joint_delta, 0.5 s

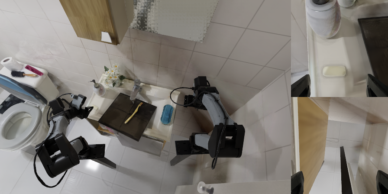R joints -2 69 46 -55 2 9, 225 -324 102, 21 -4 -98, -20 -98 0, 84. L joints 27 61 23 -18 42 44, 257 315 91, 66 -41 -63, -51 -86 3, 67. Camera -170 -29 965, 47 -1 -88, -4 -100 -1

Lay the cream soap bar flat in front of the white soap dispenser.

R500500500500500500501 L501498503493516504501
